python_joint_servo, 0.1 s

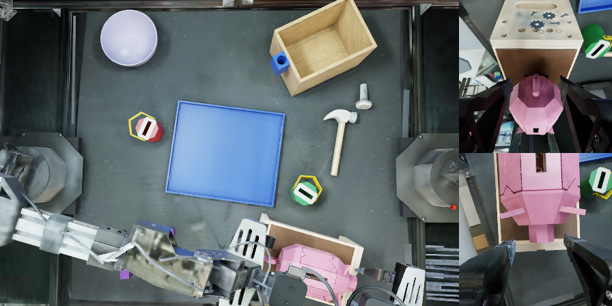R joints 58 -15 29 -31 70 84, -201 -223 192, 13 48 -87, 96 -27 0, 52. L joints -17 17 -11 1 53 -3, -155 -57 194, -13 -48 -87, 97 -26 -1, 53. Camera 0 -8 853, 7 3 -100, 1 -100 -3
right.servo_j([1.016, -0.265, 0.501, -0.545, 1.214, 1.464])
right.gripper.move(0.052)
left.servo_j([-0.291, 0.297, -0.186, 0.022, 0.927, -0.053])
left.gripper.move(0.053)

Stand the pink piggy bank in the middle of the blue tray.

right.servo_j([1.007, -0.255, 0.517, -0.547, 1.195, 1.465])
right.gripper.move(0.048)
left.servo_j([-0.289, 0.314, -0.205, 0.017, 0.920, -0.051])
left.gripper.move(0.047)
